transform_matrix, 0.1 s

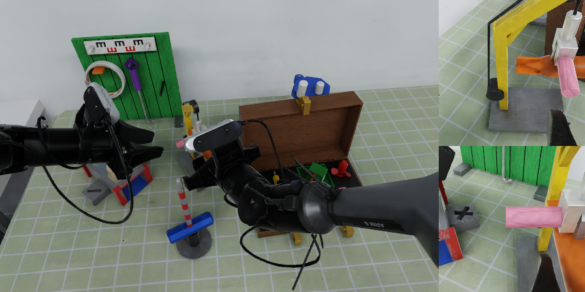R 412 73 124, 80 41 -43, 46 -89 2, 46. L 400 175 167, 41 -77 -49, -88 -47 1, 35. Camera 18 34 588, 66 3 -75, -1 -100 -5
right matrix: 0.372 0.465 0.803 0.412 0.211 -0.885 0.415 0.073 0.904 0.015 -0.427 0.124; gripper: 0.046
left matrix: 0.239 -0.881 0.409 0.400 -0.431 -0.474 -0.768 0.175 0.870 0.007 -0.492 0.167; gripper: 0.035

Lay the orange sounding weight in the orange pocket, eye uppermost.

right matrix: 0.380 0.467 0.799 0.422 0.208 -0.884 0.418 0.077 0.901 0.007 -0.433 0.118
left matrix: 0.236 -0.881 0.410 0.400 -0.431 -0.473 -0.768 0.175 0.871 0.005 -0.492 0.167; gripper: 0.036
